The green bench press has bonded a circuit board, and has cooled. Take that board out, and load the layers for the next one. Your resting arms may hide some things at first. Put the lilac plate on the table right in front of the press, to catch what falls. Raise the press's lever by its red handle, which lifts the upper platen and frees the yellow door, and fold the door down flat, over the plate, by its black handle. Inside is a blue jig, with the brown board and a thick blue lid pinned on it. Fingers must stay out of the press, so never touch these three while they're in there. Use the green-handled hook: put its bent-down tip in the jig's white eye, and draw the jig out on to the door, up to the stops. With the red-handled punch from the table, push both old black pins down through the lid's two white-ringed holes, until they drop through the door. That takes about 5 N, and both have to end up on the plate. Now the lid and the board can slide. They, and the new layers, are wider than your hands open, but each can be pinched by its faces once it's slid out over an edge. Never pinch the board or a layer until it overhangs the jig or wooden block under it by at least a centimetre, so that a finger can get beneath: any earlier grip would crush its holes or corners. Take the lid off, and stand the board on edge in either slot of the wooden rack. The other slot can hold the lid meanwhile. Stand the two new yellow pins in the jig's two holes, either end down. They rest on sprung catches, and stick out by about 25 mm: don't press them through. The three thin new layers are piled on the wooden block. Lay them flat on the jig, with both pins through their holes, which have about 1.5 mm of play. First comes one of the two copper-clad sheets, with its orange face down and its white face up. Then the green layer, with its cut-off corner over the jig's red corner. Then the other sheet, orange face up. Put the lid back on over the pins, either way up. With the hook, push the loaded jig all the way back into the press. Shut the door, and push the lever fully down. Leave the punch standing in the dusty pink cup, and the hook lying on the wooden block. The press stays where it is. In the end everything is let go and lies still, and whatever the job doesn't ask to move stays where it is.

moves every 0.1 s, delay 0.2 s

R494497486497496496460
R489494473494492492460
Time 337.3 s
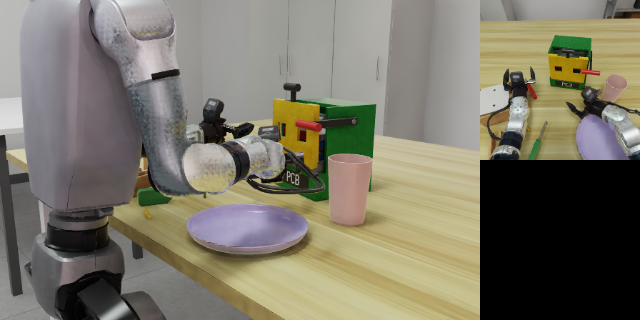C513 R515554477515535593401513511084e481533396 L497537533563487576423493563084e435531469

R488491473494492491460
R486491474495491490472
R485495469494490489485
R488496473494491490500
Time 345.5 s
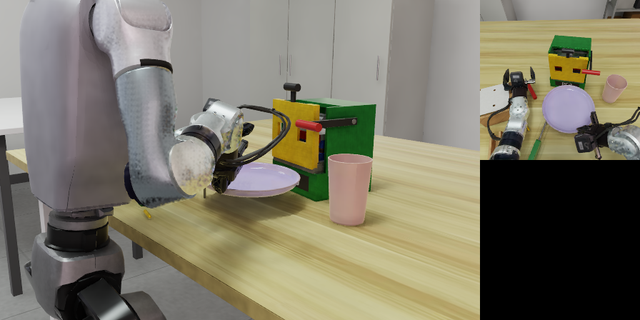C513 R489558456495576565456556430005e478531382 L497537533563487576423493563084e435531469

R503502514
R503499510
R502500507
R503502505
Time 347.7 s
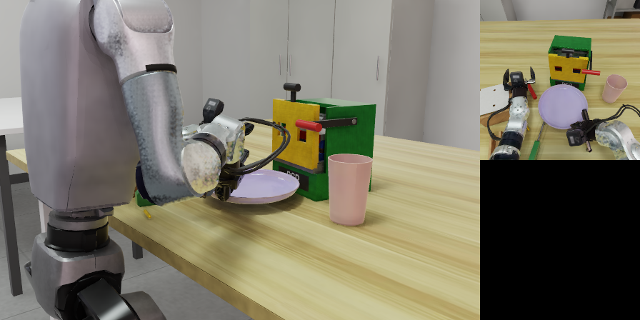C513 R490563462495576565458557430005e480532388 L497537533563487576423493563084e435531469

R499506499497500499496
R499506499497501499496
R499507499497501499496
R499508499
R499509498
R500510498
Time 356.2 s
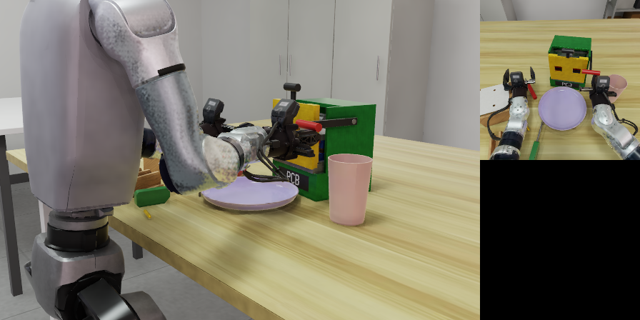C513 R535535469580502560440501580000e486531398 L497537533563487576423493563084e435531469

R513452507508500490500
R518456509508500490500
R521459510508500490500
R525465512508501490500
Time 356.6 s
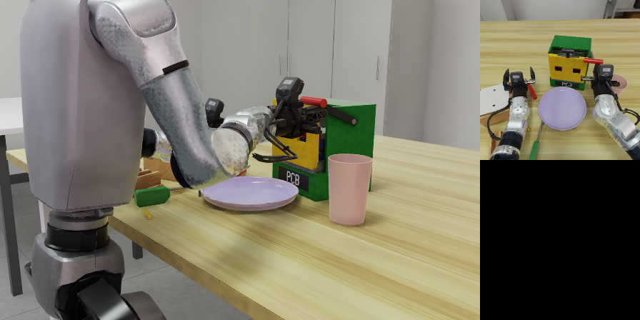C513 R539522471580491560440501580000e489529400 L497537533563487576423493563084e435531469

R528468513508501490500
R519478508505501493500
R509488502503501496500
R502493499
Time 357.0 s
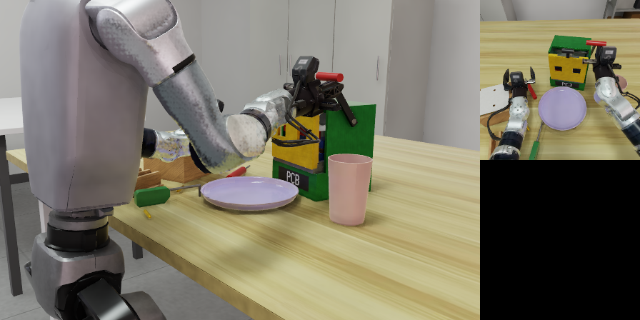C513 R547511476578479559440500580000e494526406 L497537533563487576423493563084e435531469

R501493500
R501493500
R500493500
R500493500
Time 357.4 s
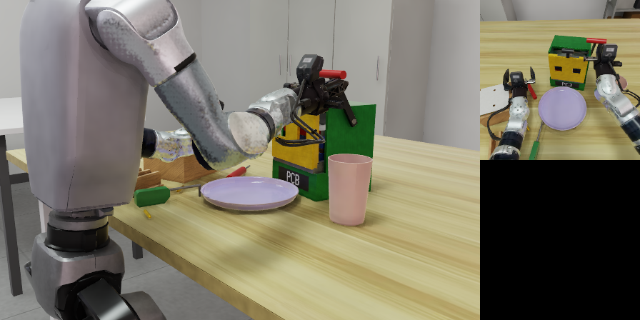C513 R548511476578478558441500580000e494525407 L497537533563487576423493563084e435531469

R500493500
R500494501
R499494501
R499496501
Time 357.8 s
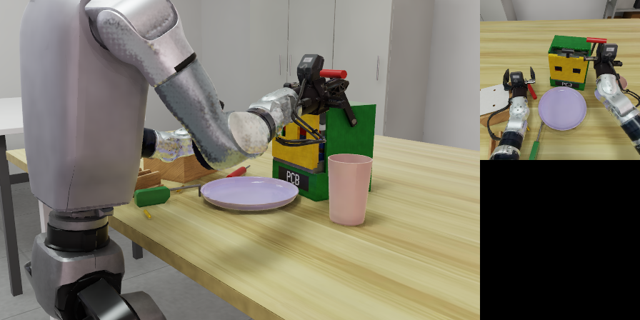C513 R548510476578477558441501581000e495525407 L497537533563487576423493563084e435531469

R499497500
R499497501
R499498501
hold
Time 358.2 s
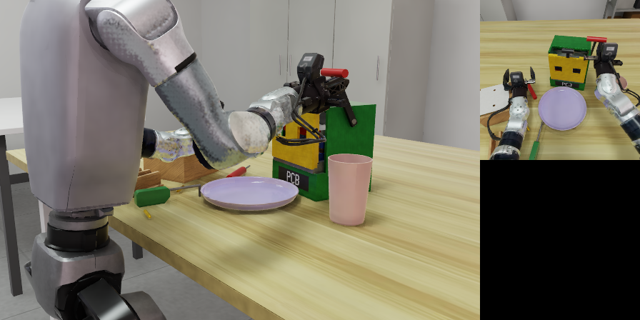C513 R548510476578476558441501581000e495525408 L497537533563487576423493563084e435531469

hold
hold
hold
R501503500 L487492497502500499477
R502507500 L475484493505501498477
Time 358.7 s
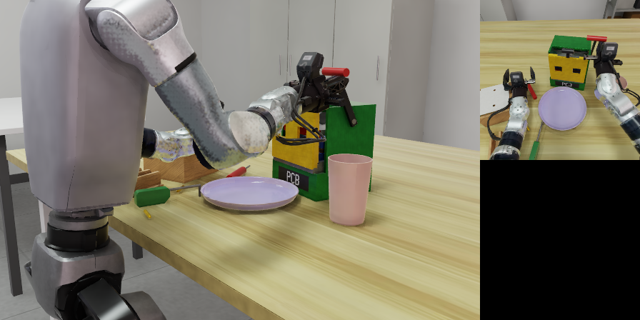C513 R548509476578476558441500581000e495525408 L497537533563487576423493563084e434532469

R504510500 L468476491507501497488
R504510500 L481479494506502497500
R496513491 L481479493505502497500
R488516483497500502500 L475480492505501498500
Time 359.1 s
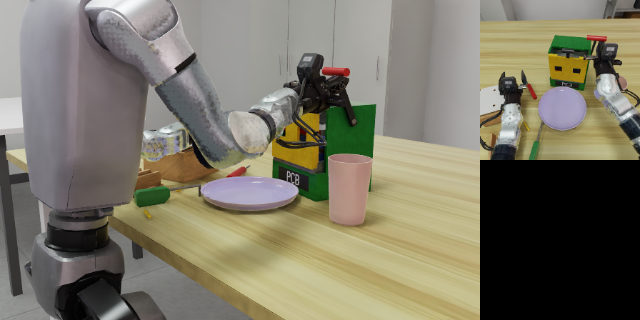C513 R548509477577473557440499580000e494525408 L488534531563483576422491562062e427534465

R482518478497500503500 L467477490506501498500
R487516486496500503500 L478481494505501498500
R501512482497501504500 L476481495505501497500
R513512474496502505500 L471481494505500497500
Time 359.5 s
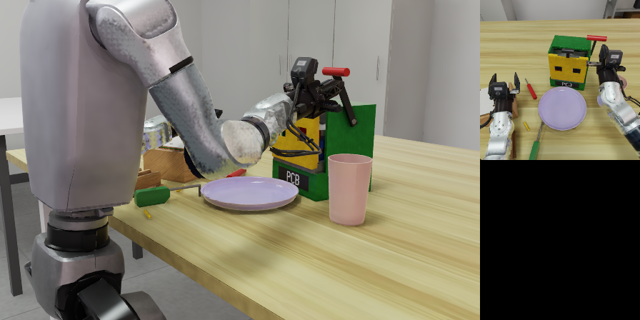C513 R544510471577472557440498580000e492528402 L480527528564477573424488564062e418535461

R519514466496502506500 L464477492507500497500
R513513477497502506500 L476481495505500497500
R512510476497501505500 L475481495505501498500
R513508471497501505500 L470481494506501498500
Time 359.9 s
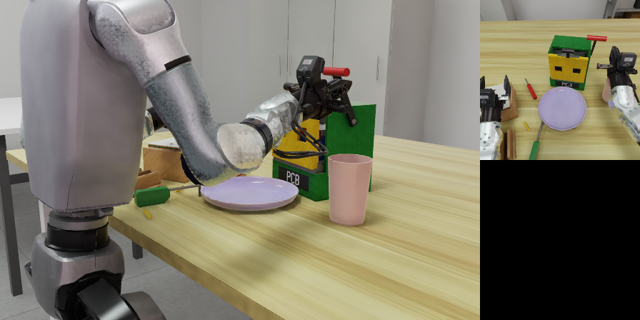C513 R547510463578472556441499581000e492528396 L471521525565471571424486564062e411534458

R515507464497501505500 L462478492507501498500
R511508476497501505500 L474483495505500498500
R509504474497500504500 L473484495504502500500
R508502469496499502500 L468484493503504503500
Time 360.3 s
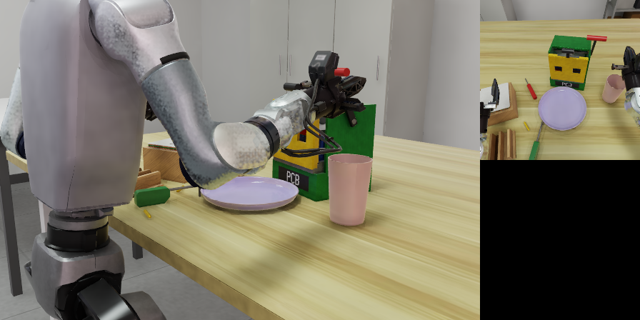C513 R551508454578472556441498581000e492526388 L461515522566466567425483564062e403532455

R508499463496500502500 L461482491503506504500
R506502476497500502500 L467485491501509507500
R505506487498501503500 L473490492499511511500
R504512494497501504500 L485497491496513514500
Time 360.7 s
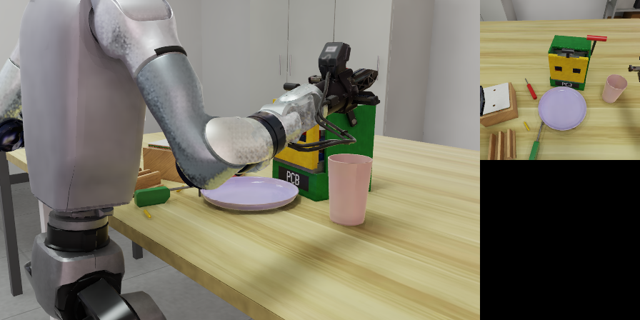C513 R553504444576471558440500580000e492524381 L452511519572467561431478569062e394527453

R504514495496501505500 L495501491494512514500
R504515495496501505500 L512502488493510511500
R505515495496502505500 L524502486493507508500
R504512496497502504500 L529503486493505506500
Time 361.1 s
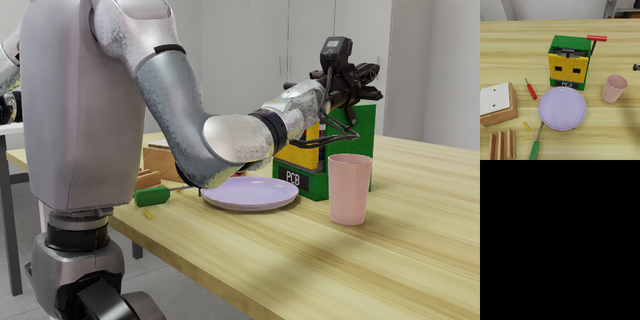C513 R553503443576470558439500579000e491523380 L449510514585482548448472581062e385518455

R503508497498501502500 L531505486493502504500
R501505498 L533506487493501503500
L535507486494500503500
L522507491496500504500
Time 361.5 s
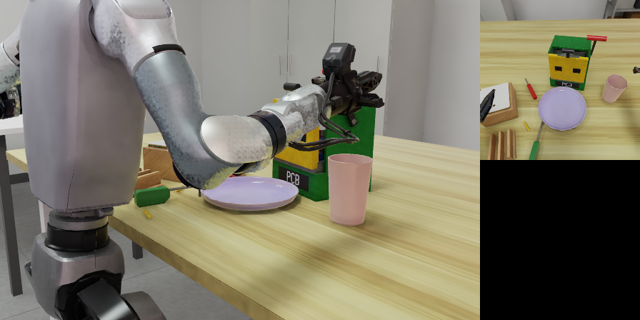C513 R554506442578475558440500580000e491523379 L460509509589488543455477586062e385517459

L522508491496499504500
L527507490495499503500
L534506487495500502500
L521508491496500503500
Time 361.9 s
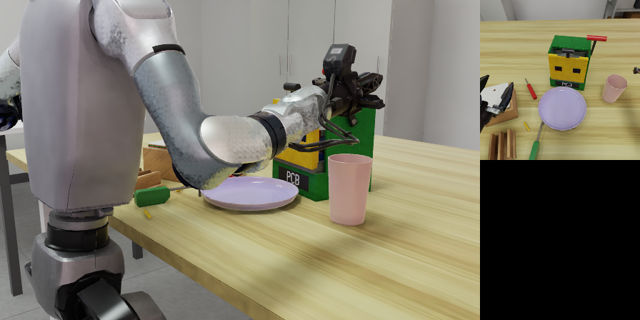C513 R554506442578475558440500580000e491523379 L471510505590491543456482588062e389521464

L522510491495499504500e517505514
L527508491495499503500e524508516
L535507487494500502500
L522511492495499503500
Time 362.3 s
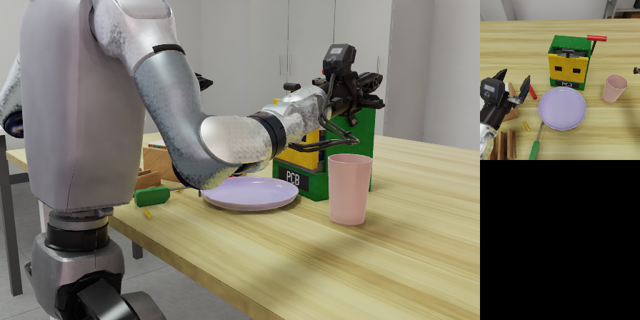C513 R554506442578475558440500580000e491523379 L482510501590493542457485589062e398525470

L522512492495499504500
L527510492495499503500
L535507489495500502500
L523510494496499503500
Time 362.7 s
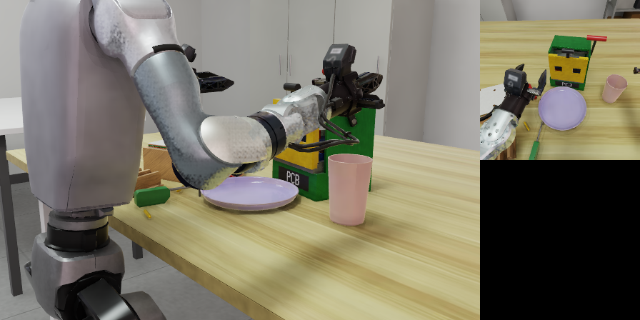C513 R554506442578475558440500580000e491523379 L493510496591495541459491591062e409528474

L523510494496499504500
L526508493496499503500
L530506492496499502500
L523508495497498502500
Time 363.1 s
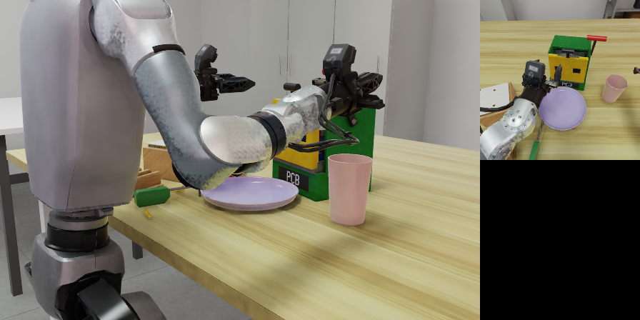C513 R554506442578475558440500580000e491523379 L503511492592497539460496592062e420530475

L520507500498498502500
L517505503
L515503505
L511503505
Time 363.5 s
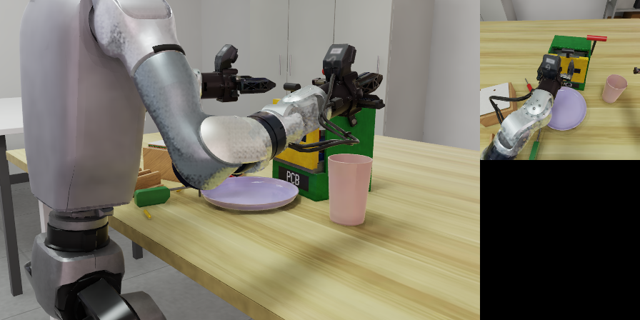C513 R554506442578475558440500580000e491523379 L512512489592500539461498592062e430530474

L509502504499499501500
L508502504
L508501504
L508501504
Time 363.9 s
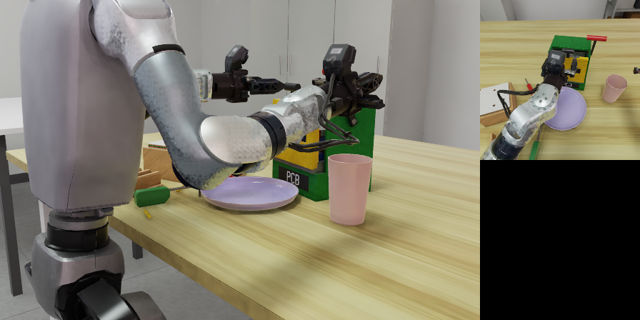C513 R554506442578475558440500580000e491523379 L517512490592500540460498592062e434530474

L508500504
L505500504
L502500503
L500500502
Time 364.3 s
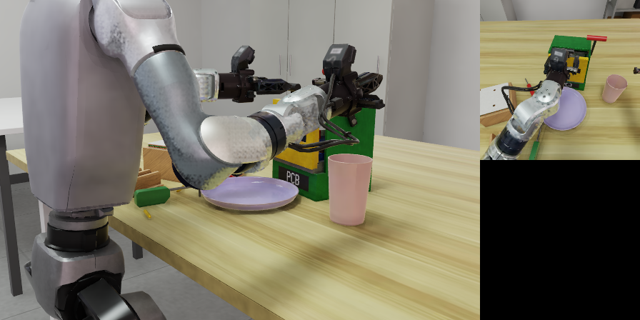C513 R554506442578475558440500580000e491523379 L519512490592501540460499592062e436529474

L500499502
L500499503
L500500503
L500500503
L500499502
L500499502
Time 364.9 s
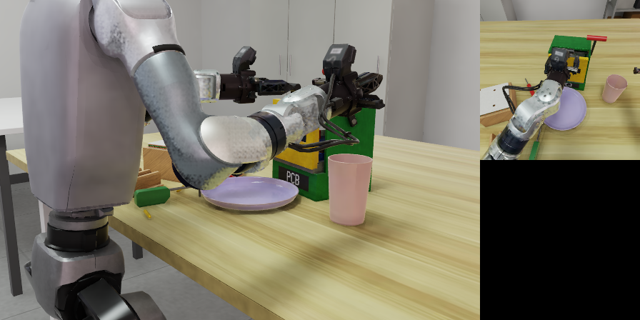C513 R554506442578475558440500580000e491523379 L520513490592501540460498592062e437529474

hold
hold
hold
hold
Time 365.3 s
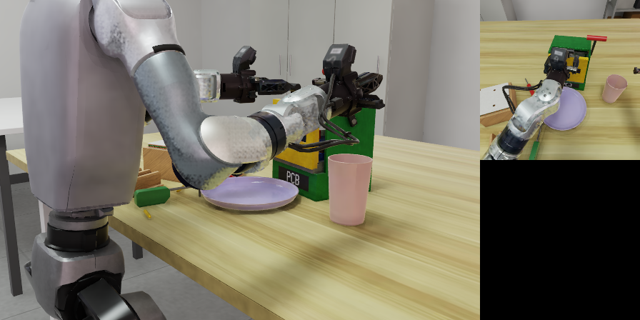C513 R554506442578475558440500580000e491523379 L520513491591501541459499591062e437529474

L506500502
L512500504499500499500
L514501505
L510502504
L508502504
L507501503
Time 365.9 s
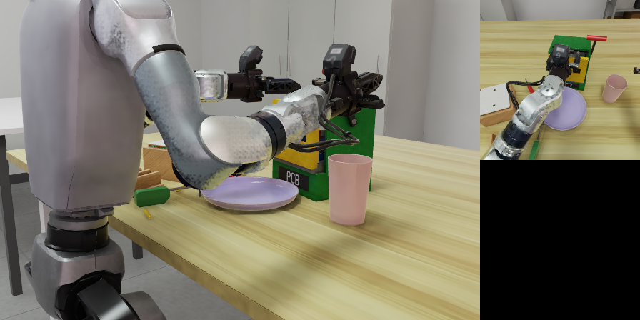C513 R554506442578475558440500580000e491523379 L524512492591500540460500591062e440528474

L507500503
L507500504
L508500504
L507501503
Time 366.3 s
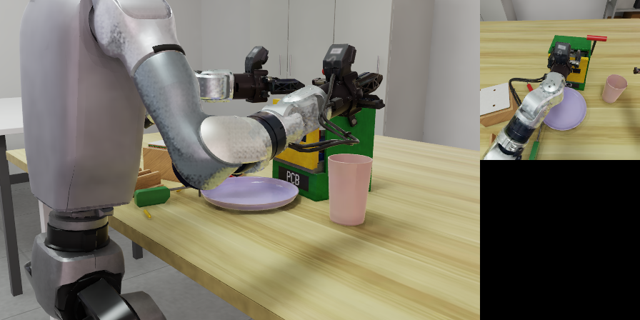C513 R554506442578475558440500580000e491523379 L526513493591501541459500591062e442527474

L504501502500500500460
L501500501500500500460
L500499500500500500460
L500499499500501500460
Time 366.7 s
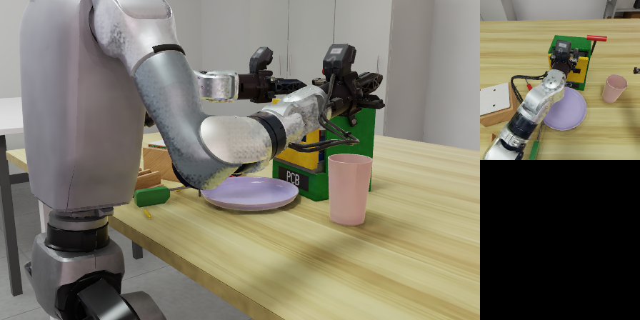C513 R554506442578475558440500580000e491523379 L528513494591501541459500591044e443526474

L500499499500500500460
L501498498500501500460
L500499499
hold
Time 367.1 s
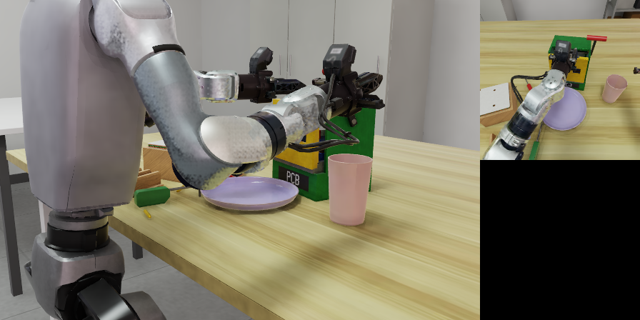C513 R554506442578475558440500580000e491523379 L528513494591501541459500591041e443526474

L501499498
L501498498
L500499499
hold
L501499499
L501499499
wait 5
L488502492500500501490
L475504485499500502490
L467508480
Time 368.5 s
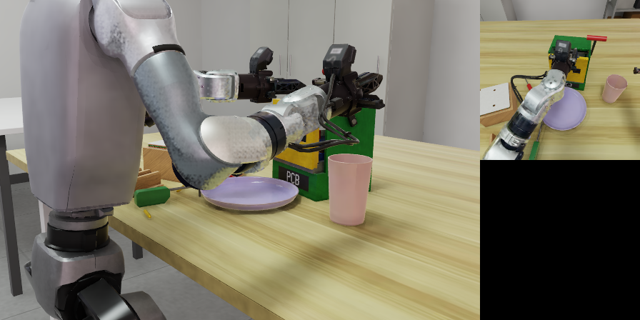C513 R554506442578475558440500580000e491523379 L528513494591501541459500591041e442526474

L466512481498499503490
L467516481498499504490
L467520481498499505490
L470523482498500505490
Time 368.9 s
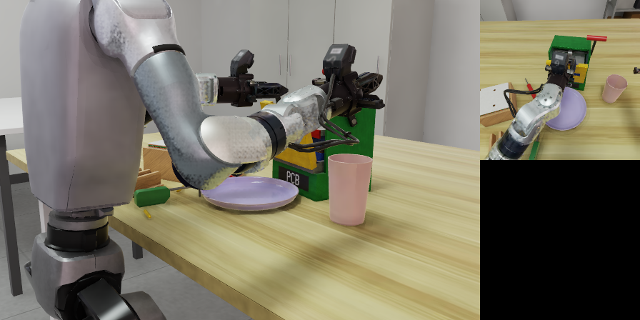C513 R554506442578475558440500580000e491523379 L517515488591503540460499591041e434530472

L472525484498499504490
L475527485498499504490
L476528486498499504490
L479529488498500505490
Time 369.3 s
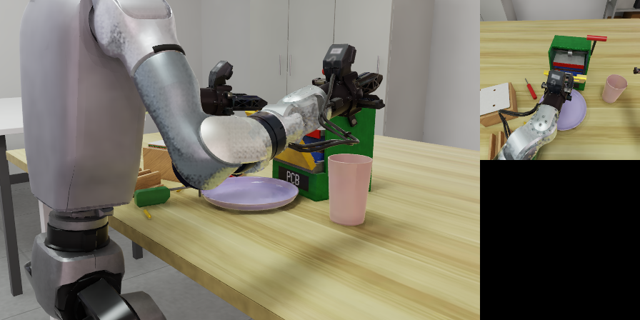C513 R554506442578475558440500580000e491523379 L507521483591506541459499591041e424533469

L482530489498500505490
L484531490498500505490
L485533490498499505490
L487535491497500506490
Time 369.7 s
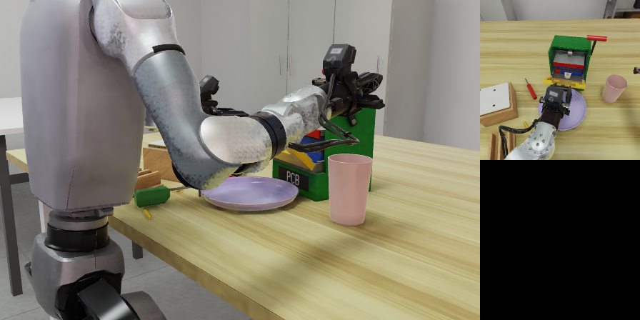C513 R554506442578475558440500580000e491523379 L501528480591507540460499591041e416534466

L488537491497500507490
L488540491497500508490
L488543491497500509490
L489546492497500510490
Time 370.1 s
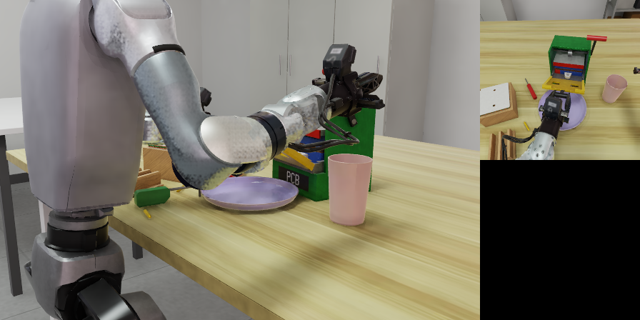C513 R554506442578475558440500580000e491523379 L499532478591504541459501591041e411533464

L490547492496500511490
L491548493496500512490
L492548494496500513490
L493540495497500512490
